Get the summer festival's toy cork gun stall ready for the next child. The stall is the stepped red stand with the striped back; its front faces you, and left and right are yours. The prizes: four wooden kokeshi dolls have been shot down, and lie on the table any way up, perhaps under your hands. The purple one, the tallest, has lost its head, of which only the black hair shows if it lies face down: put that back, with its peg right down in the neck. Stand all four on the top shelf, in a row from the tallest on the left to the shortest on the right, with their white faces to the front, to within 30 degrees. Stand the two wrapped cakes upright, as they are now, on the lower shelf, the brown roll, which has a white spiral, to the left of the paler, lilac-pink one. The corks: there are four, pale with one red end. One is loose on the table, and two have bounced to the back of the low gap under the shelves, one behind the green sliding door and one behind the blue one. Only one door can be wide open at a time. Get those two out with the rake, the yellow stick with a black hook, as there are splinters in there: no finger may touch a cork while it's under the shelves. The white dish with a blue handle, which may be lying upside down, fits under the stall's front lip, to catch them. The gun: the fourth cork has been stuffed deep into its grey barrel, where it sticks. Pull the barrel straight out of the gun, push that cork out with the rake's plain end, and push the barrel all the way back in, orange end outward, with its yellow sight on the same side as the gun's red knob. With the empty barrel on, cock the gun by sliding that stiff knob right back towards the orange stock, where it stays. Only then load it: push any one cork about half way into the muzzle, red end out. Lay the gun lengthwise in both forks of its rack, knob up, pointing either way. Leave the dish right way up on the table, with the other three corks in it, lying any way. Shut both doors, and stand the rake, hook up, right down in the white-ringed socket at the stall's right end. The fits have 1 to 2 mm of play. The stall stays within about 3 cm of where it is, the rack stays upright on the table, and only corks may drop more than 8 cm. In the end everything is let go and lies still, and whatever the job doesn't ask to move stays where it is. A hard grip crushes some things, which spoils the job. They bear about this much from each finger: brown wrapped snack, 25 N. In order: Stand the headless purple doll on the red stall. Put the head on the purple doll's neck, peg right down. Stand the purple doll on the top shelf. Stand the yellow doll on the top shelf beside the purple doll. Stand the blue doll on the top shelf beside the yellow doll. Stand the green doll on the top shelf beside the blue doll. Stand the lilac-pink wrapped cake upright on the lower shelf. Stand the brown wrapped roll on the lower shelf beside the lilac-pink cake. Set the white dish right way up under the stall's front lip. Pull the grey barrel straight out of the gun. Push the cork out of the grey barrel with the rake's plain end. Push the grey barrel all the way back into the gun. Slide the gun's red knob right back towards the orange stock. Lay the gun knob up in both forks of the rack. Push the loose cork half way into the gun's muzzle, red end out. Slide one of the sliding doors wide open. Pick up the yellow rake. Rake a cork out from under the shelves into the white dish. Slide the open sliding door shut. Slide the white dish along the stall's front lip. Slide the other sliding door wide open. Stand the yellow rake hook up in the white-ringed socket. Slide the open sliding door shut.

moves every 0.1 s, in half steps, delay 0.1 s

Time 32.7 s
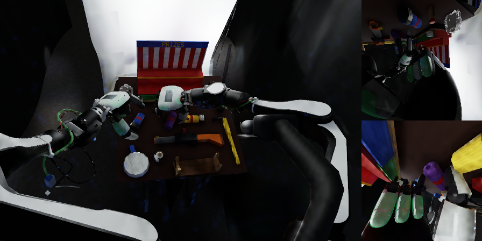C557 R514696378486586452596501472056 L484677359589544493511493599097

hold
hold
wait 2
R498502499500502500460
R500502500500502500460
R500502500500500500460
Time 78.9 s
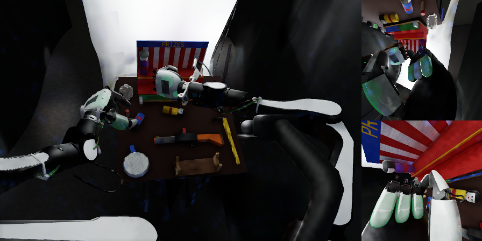C557 R513669402505592538600498490000 L478662356589528537461502592051

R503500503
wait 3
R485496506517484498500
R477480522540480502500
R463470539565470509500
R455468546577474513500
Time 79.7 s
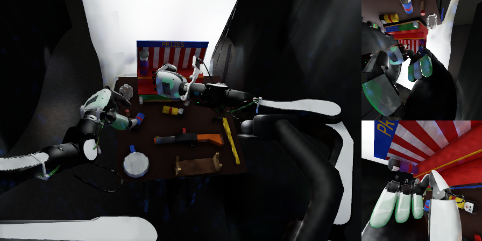C557 R512666406503584554600496501000 L478662356589528537461502592051

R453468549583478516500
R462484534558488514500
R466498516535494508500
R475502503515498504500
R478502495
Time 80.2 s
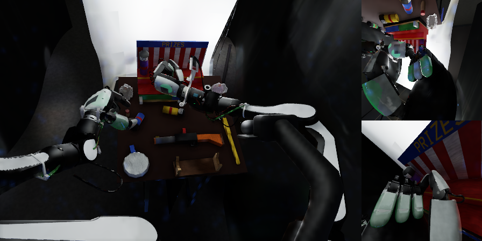C557 R506660415491548587599498511000 L478662356589528537461502592051

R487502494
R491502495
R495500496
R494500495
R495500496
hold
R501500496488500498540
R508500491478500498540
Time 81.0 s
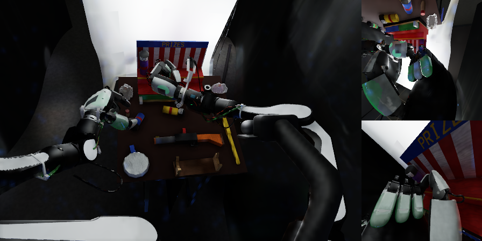C557 R504661414489549587599500512003 L478662356589528537461502592051

R516500480458506494540
R529492477447514493528
R534488474444520499519
R538492472445522504512
R537504473440532498508
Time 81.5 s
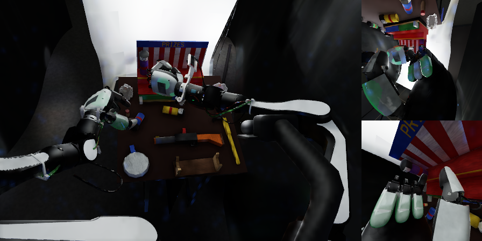C557 R506664407495581559600503503038 L478662356589528537461502592051

R529498490469522490506
R511492499491510495505
R503496500500502500505
R504500501500500500505
R504500501501500498505
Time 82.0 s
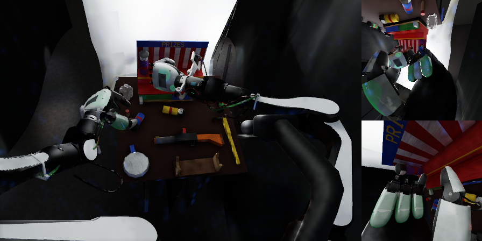C557 R510663405502591542600501491041 L478662356589528537461502592051

R504500501501500498505
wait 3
R509518482478522498500
R516512480472538503500
R524508473464566499500
R518504471464574507500
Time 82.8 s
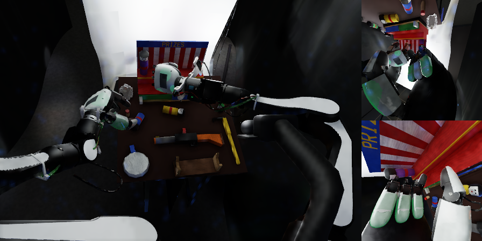C557 R515668402509597524596498472041 L478662356589528537461502592051

R506508464470566512500
R503518464476560517500
R508524468482560519500
R510526472488562521500
R511528473492562522500
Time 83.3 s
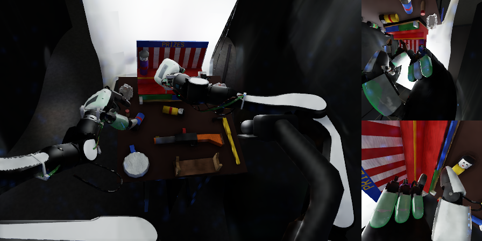C557 R519672394497600496565499424041 L478662356589528537461502592051

R514534470495560525500
R515538469500560526500
R520540470506558528500
R518542468510556529500
R513536472510540523500
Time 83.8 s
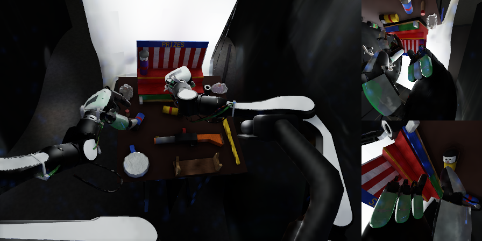C557 R523680389469595504515509402041 L478662356589528537461502592051

R509528479509528515500
R502514488505512507500
R498504493
R495500496
R496498499
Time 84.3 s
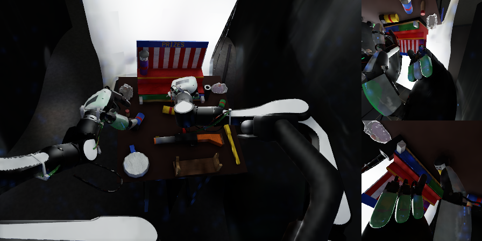C557 R525685385462591515496514401041 L478662356589528537461502592051

R496500499
R496500499
R496500499
hold
hold
hold
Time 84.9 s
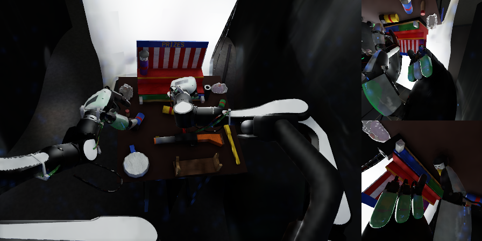C557 R524685385461591514497514401041 L478662356589528537461502592051

hold
R503512500
R505524497
R507534495
R505536497
R501530498498502499500
R501524498
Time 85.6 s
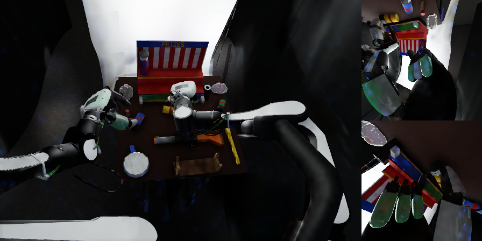C557 R525690384461591515497515401041 L478662356589528537461502592051

R500520497
R501514498
R501514498
R500514500
R500518500
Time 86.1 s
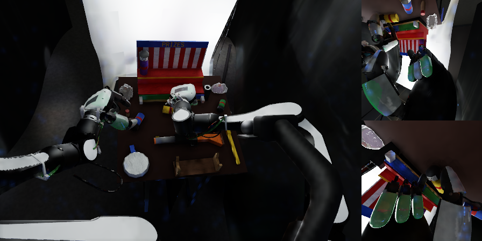C557 R525694384462591515496514401041 L478662356589528537461502592051

R500514500
R500508500
hold
hold
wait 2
R500500500500500500460
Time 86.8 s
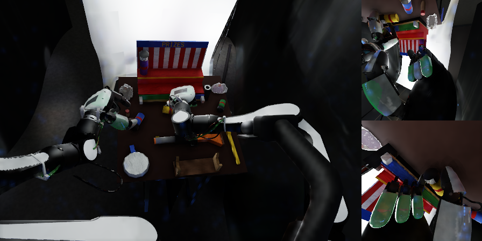C557 R525696384462591515496514401041 L478662356589528537461502592051

R500500500500500500460
R500500500500500500469
R500500500500500500472
R500500500500500500472
R500500500500500500472
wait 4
R500498500
R500496500
R500480500
R502466501
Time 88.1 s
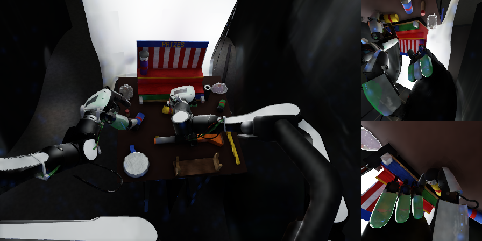C557 R525696384462591514496514401033 L478662356589528537461502592051

R502462501
R502458507
R505472507
R505484504
R505494504
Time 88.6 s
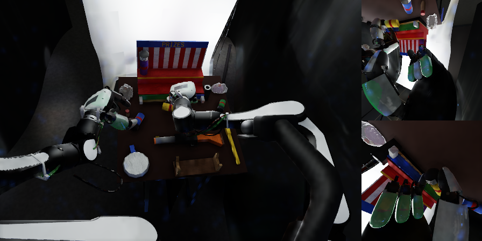C557 R525690384462591514497514401033 L478662356589528537461502592051

R505496504
R505494504
R503494503
R503496503
hold
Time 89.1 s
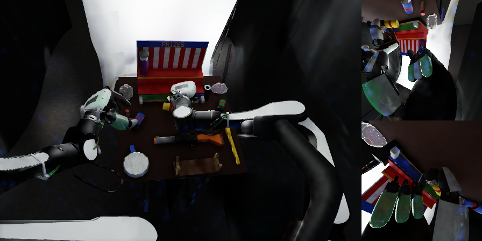C557 R525690384462591514496513401033 L478662356589528537461502592051

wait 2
R495488506499488494490
R491478511499478489490
R482458522498458480490
R477446528499444473490
R474442533503438471490
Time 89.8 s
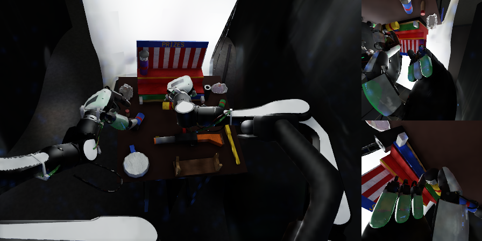C557 R524685386473596506518511402033 L478662356589528537461502592051

R475444534507436472490
R478450531513436472490
R479454529514436473490
R479456529520438472490
R478458531523440475490
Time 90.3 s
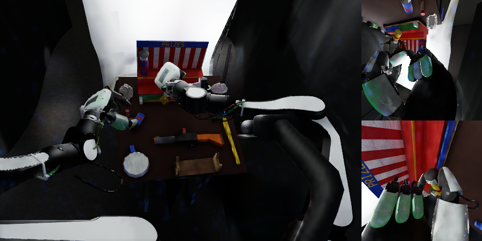C557 R518672394499600508570506429033 L478662356589528537461502592051

R479460529529440477490
R479462529532440477490
R482466532536448475490
R482472532537454476490
R482474532542448483490
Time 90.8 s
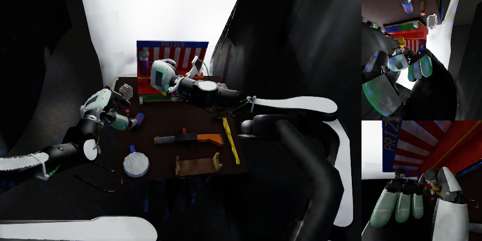C557 R511660401510591539596501473033 L478662356589528537461502592052

R481474533541438484490
R497490523530460491490
R500496526530474498490
R491496526538474500490
R479496529550466499490
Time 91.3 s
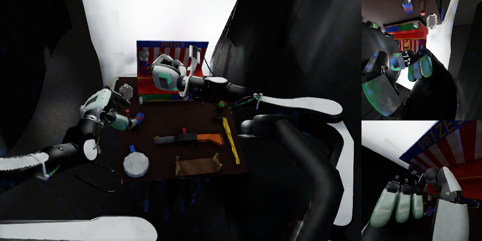C557 R507653408500571571599492509033 L478662356589528537461502592052

R479498532550466499490
R480500522537474499490
R481502513527482499490
R486504504513490500490
R487504497503494503490
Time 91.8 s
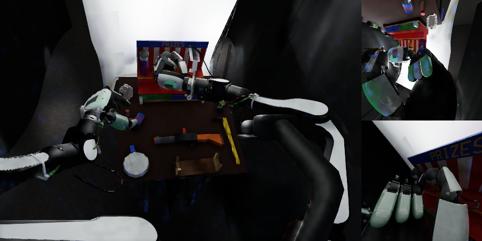C557 R505652414485544589595483525033 L478662356589528537461502592052

R491504495
R493504497
R495504496
R497504497
R497502497
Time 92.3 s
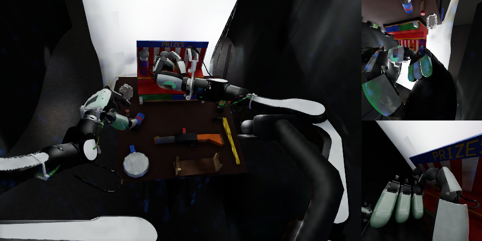C557 R504652414483543589595484526033 L478662356589528537461502592052

hold
hold
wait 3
R501504506500502500490
R501508511
R500512513498504499490
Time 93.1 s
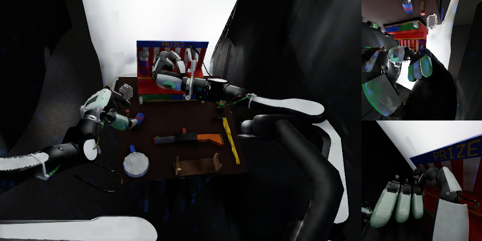C557 R504652415483543589595484526033 L478662356589528537461502592052

R498514512
R500514510497504500490
R499512507
R497512503
R499514502
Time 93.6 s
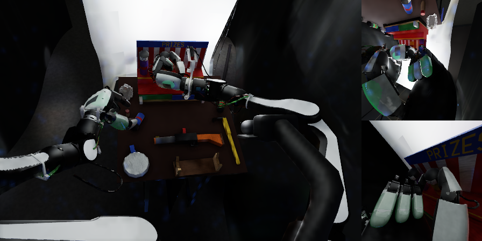C557 R504655417485544589596484524033 L478662356589528537461502592052

R498512499
R498510499
R498508499
R500504500
hold
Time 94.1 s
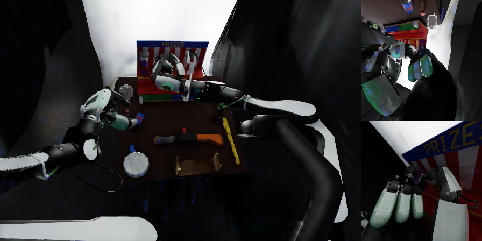C557 R504658417485544589596484524033 L478662356589528537461502592052

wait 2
R500500500500500500523 L500504500497506510496
R500500500500500500523 L500508503494510521500
R500500500500500500519 L504512508491522534500
R500500500500500500511 L503514513490532544500
R500500500500500500508 L507512516493544543500
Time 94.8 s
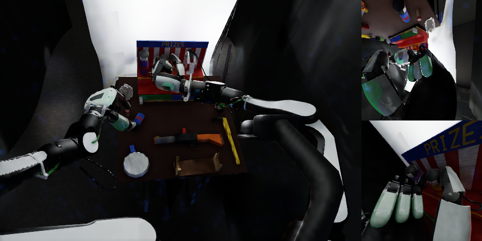C557 R504658417485544589596484524041 L477665356583549525471499596052

R500500500500500500506 L516512515493550541500
R502504491500500500505 L514516514497552542500
R505508481500500500505 L521510515502554535500
R512514463500500500505 L517514511501566534500
R519522448498500499505 L514516511495576532500
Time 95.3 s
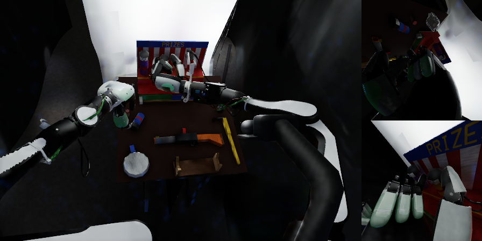C557 R504657415485542589596485524044 L477670358560580492516498599052

R523524452496500499505 L508518512504568534500
R523520462 L510516513518554532500
R518512481 L515516507520552526500
R512508494 L514520501514560524500
R507502501 L513522503514564521500
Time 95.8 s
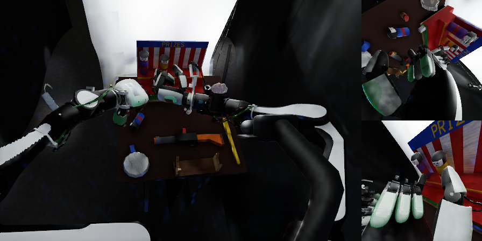C557 R506661406484543589596485525044 L478674361523595480564501577052

R504500501 L508522506516564521500
R504500501 L507522503519562518500
L507522503521564515500
L507524501524564509500
L504526501525562505500
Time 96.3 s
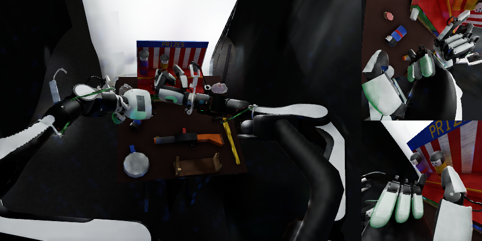C557 R507661406484544589596485524044 L478678363498600493593504537052

L503528500527560501500
L502528501530560498500
L502530501529558493500
L500532503530554488500
L500528500522540489500
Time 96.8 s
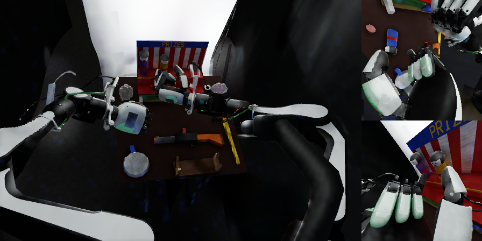C557 R507661406484544589596485524044 L479682365503596528598502481052

L501526498515528491500
L504514498507514495500
L504510498
L504504498
hold
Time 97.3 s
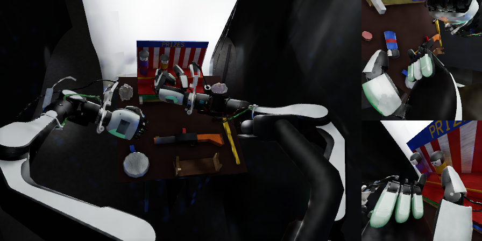C557 R507661406484544589596485524044 L479686365513592536594501465052

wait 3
L502508501
L502518501
L503532503
L504540501
L504536498
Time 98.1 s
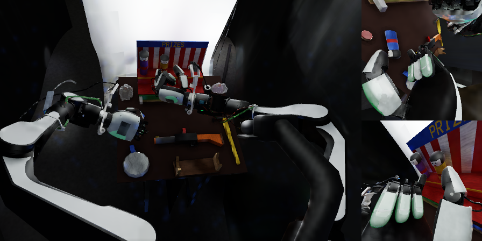C557 R507661406484544589596485524044 L479689366513592536594500465052

L504530498
L503526500
L500522500
L500520500
L500516500
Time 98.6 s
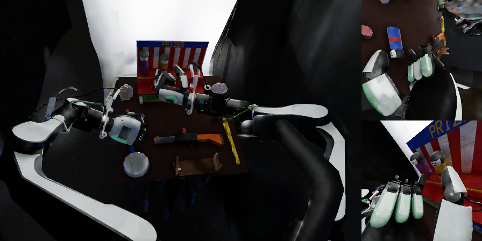C557 R507661406484544589596485524044 L480695365513593536594500465052

L502516501
L502516501
L500512500
L501506498
hold
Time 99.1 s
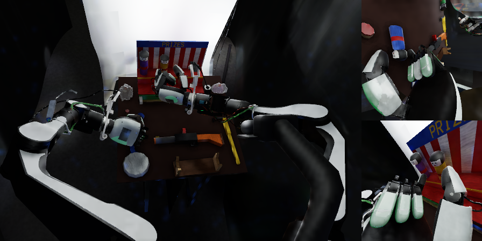C557 R507661406484544589596485524044 L480698366513592536594500465052

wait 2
L501504498
L501504498
L501506498
L501506498
L501506498
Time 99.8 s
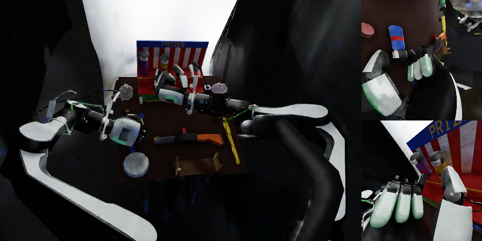C557 R507661406484544589596485524044 L480698366514592536594500465052

L503506500
L503506500
L501506498
L500504500
L500504500
L503504500
L503504500
R523502488 L500504500500498500460
R546502478 L500504500500498500460
R593504462 L505504497500500500461
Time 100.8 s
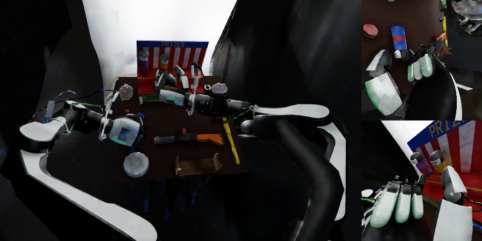C557 R509661405484543589596485524045 L479699366513592537594501466036

R629500452 L508500496500502497474
R622500460 L508500496500502497474
R603498475 L508500496500502497474
R558494488 L507496498
R524494496 L507490498
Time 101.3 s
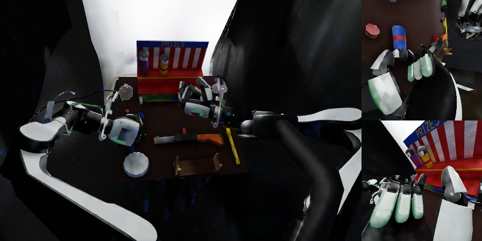C557 R531663396485544588596484524045 L478699366512592537594501466030

R506496499 L507474498
R498496499 L503456500
R497496497 L493446505
R498496499 L481440513504494498490
R498498499 L484452510496482492490
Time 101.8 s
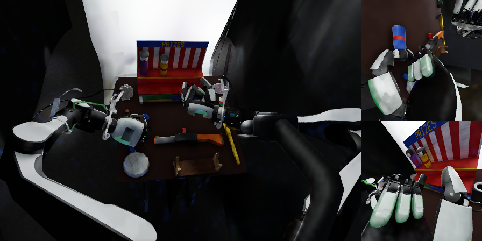C557 R532663395485544588596484524045 L483694364515593533593498463030

L489464507490472484490
L502472504477460474490
L506478502468450466490
L506478505466446465490
L506480505465446467490
